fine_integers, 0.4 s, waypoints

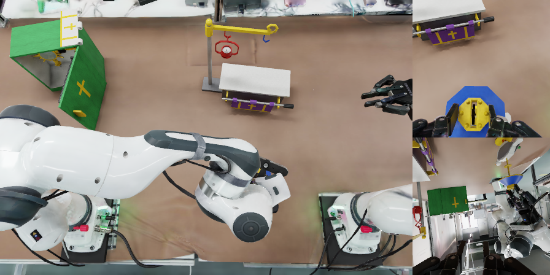R 306 -445 371, -10 97 -21, -99 -7 14, 24. L 115 -123 232, 49 -22 -84, -40 -91 0, 42. Camera -38 26 1051, 32 2 -95, 0 -100 -2
30593,-44545,37145,-13685,14280,12657,2391,11461,-12268,23180,28481,-6009,8282,4191

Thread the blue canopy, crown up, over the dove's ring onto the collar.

30592,-44538,37156,-13688,14277,12658,2353,11522,-12150,22535,28527,-6018,8328,201
